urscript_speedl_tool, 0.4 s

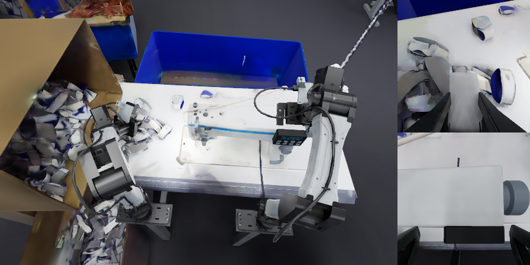R 311 593 423, 3 88 48, 100 -1 -6, 98. L -266 793 546, 38 59 72, 90 -6 -42, 30. Camera 905, 0 85 52, 100 0 0

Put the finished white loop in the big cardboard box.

speedl(in_tool([0.000, 0.000, 0.000, 0.00, 0.00, 0.00]), a=5) # right
rq_move(0) # right
speedl(in_tool([0.017, -0.108, 0.026, 0.40, -0.01, -0.27]), a=5) # left
rq_move(185) # left
